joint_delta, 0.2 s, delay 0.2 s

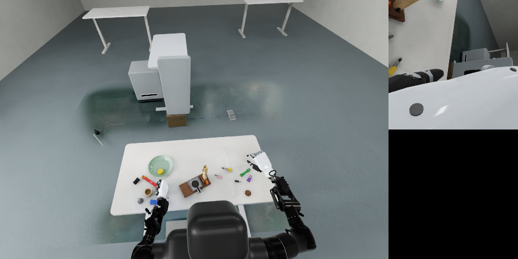R joints 14 -46 75 78 -109 -26 30, 478 -309 314, 54 73 -43, 51 12 85, 26, tips -26 117 185, -32 168 206, -38 125 157, -59 130 148, -79 136 140. L joints -5 3 -71 -71 -132 -8 1, 453 302 6, 41 58 -70, 82 -57 0, 19, tips 10 118 196, 12 172 203, 23 127 151, 45 133 146, 66 138 140. Camera -45 34 1238, 65 -2 -76, -5 -100 -2

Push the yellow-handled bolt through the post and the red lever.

R500500500500500500500504t500500500i500500500l500500500 L510515495427499466451481
